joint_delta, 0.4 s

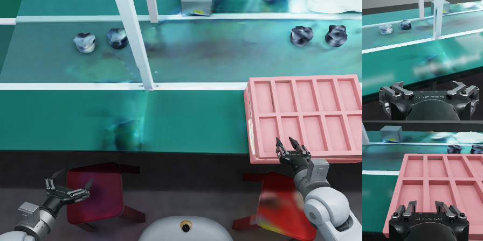R joints -107 34 44 131 65 -30 26, 422 -338 153, 79 4 -61, 4 -100 -1, 42. L joints 129 -70 -74 -135 -27 30 30, 298 353 152, 77 -19 -60, -26 -96 -3, 102. Camera 157 -12 1016, 36 3 -93, 2 -100 -3

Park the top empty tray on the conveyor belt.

R513458437472509563522458
